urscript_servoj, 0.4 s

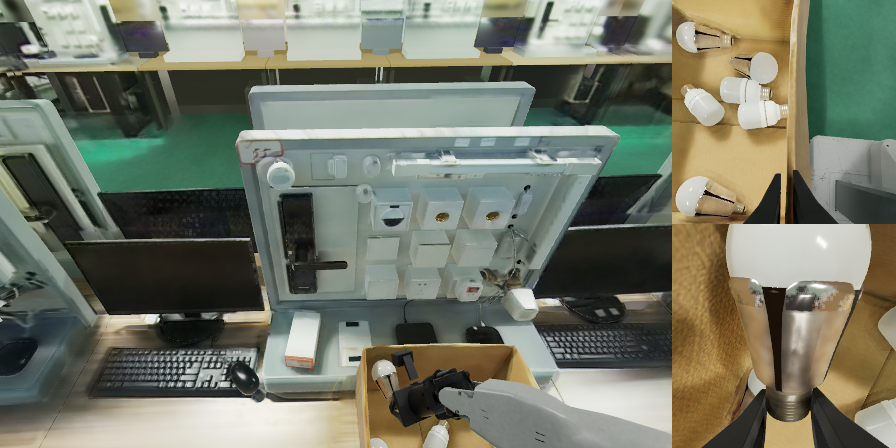R joints -34 -45 75 97 -90 -35 -27, 476 -78 174, 24 37 -90, 40 -88 -26, 26. L joints 36 44 -90 -116 32 34 6, 286 -77 248, 6 -67 -74, -100 -9 0, 7. Torso joints -77. Base. Camera 156 59 980, 77 1 -64, 1 -100 0
servoj([-0.5968, -0.7877, 1.3162, 1.6935, -1.5643, -0.6165, -0.4641]) # right
rq_move(181) # right
servoj([0.6265, 0.7616, -1.5673, -2.0285, 0.5545, 0.5930, 0.1129]) # left
rq_move(235) # left
set_torso([-0.077])
set_base([0.000, 0.000, 0.0000])

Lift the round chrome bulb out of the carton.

servoj([-0.6237, -0.8879, 1.2394, 1.8940, -1.6716, -0.6322, -0.5472]) # right
rq_move(231) # right
servoj([0.6295, 0.7621, -1.5653, -2.0320, 0.5591, 0.5964, 0.1183]) # left
rq_move(236) # left
